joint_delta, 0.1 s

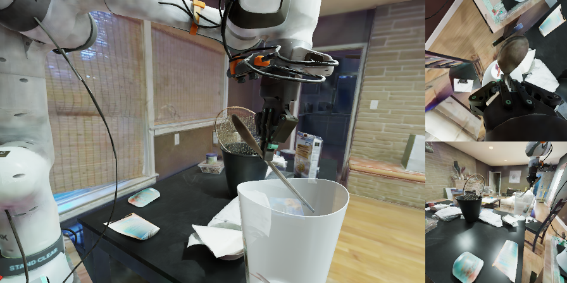R joints -15 3 -31 -98 -2 93 -13, 367 -399 416, -14 5 -99, 54 84 -3, 15. Camera -18 -613 530, 70 68 -21, 70 -71 2

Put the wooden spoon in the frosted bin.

R479596498576555465476485
